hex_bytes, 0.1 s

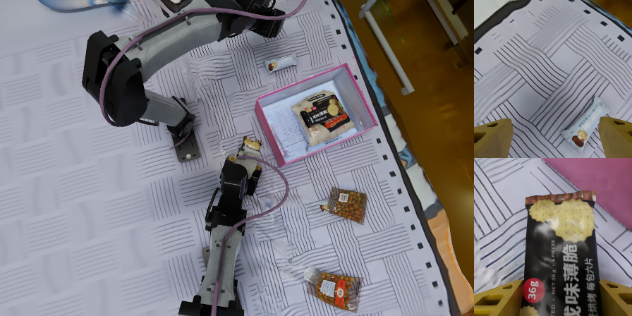R 22 769 105, 22 71 67, 94 2 -33, 50. L 74 623 477, 40 73 55, 87 -10 -49, 62. Camera 804, 0 99 16, 100 0 0

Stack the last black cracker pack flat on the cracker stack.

8008008007FF8057F5807800800800800800800560
